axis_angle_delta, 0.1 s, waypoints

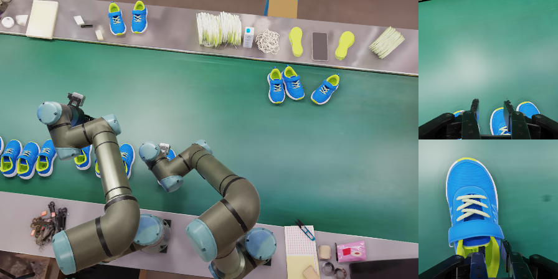R 258 184 29, -1 -14 -99, -10 -99 14, 24. L 399 509 229, 33 -9 -94, -26 -97 0, 35. Camera -132 -39 1714, 32 4 -95, 12 -99 0

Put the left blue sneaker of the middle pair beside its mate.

right position: 0.1 0.1 0.5; rotation: 0.62 -0.21 -0.75 0.6; gripper: 2.4
left position: 0.0 0.0 0.0; rotation: 0.06 -0.64 -0.76 0.5; gripper: 3.6
